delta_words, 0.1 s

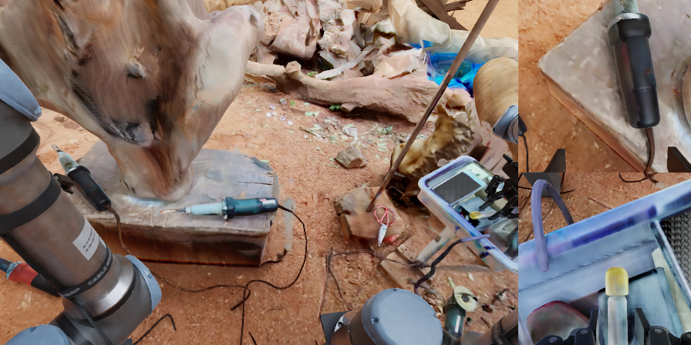R 707 666 484, -29 96 -5, -18 0 98, 36. L -551 725 514, -2 91 41, 76 -26 59, 88. Camera 886, 4 74 67, 100 -6 0

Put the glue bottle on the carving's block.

R left 2 down 3 tipaway 0 close 19 L right 0
